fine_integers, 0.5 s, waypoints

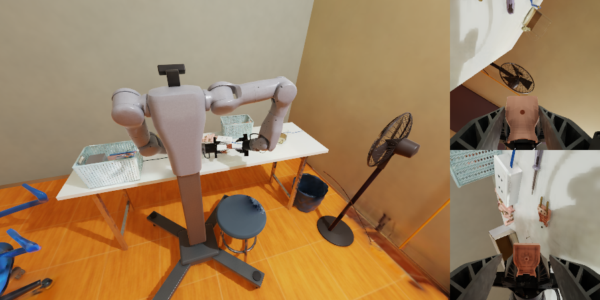R 180 -347 117, 76 45 -47, -56 10 -82, 46. L 211 -297 101, -17 -99 1, 57 -9 82, 33. Camera -785 19 783, 79 -24 -56, -28 -96 0
18049,-34704,11738,-15823,13532,-4061,4644,21081,-29694,10100,15577,3511,-6089,3335

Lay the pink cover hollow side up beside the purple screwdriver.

20508,-32608,10051,-15831,13529,-4071,4652,21063,-29695,10128,15574,3511,-6091,2628
